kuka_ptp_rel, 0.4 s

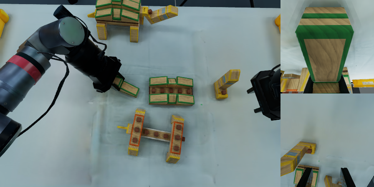R joints -32 -78 28 -117 -69 77 33, 283 -329 151, 0 0 -100, -98 -17 0, 47. L joints -57 28 -29 -56 74 78 5, 364 75 49, -21 -54 -82, 93 -36 0, 31. Camera 154 0 623, 29 0 -96, 2 -100 1

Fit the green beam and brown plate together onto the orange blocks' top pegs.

R: GRIP(47.6)
L: PTP_REL {A1 0.51, A2 1.06, A3 0.25, A4 -3.17, A5 0.09, A6 1.19, A7 -2.14}
L: GRIP(0.0)
